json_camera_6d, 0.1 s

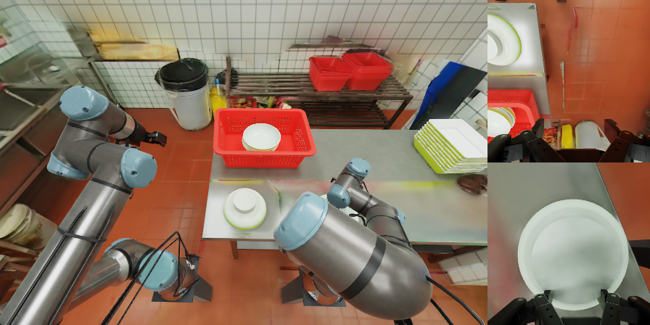R 420 207 923, 1 62 78, -38 72 -57, 65. L -341 -69 702, 0 18 98, -100 -2 1, 88. Camera 932, -1 -63 -78
{"right": {"position": [0.420, 0.207, 0.923], "rotation": [0.923, 0.293, -0.249, -0.384, 0.724, -0.572], "gripper": 0.065}, "left": {"position": [-0.341, -0.069, 0.702], "rotation": [-0.018, 0.983, -0.185, -1.000, -0.017, 0.005], "gripper": 0.088}}

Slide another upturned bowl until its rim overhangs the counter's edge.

{"right": {"position": [0.441, 0.213, 0.917], "rotation": [0.924, 0.294, -0.245, -0.383, 0.724, -0.574], "gripper": 0.065}, "left": {"position": [-0.341, -0.069, 0.702], "rotation": [-0.018, 0.983, -0.185, -1.000, -0.017, 0.005], "gripper": 0.088}}
